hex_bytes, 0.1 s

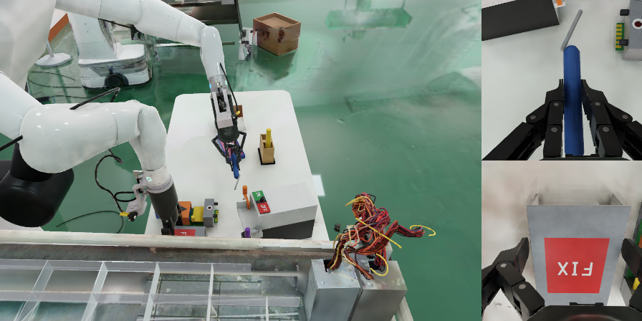R -194 850 650, 7 100 1, 3 -1 100, 93. L -25 762 877, 19 77 -61, -98 16 -11, 18. Camera 876, -1 64 77, 100 1 0

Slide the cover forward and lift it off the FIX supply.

8018077FF8008008000517E680B8018047ED57CFFF
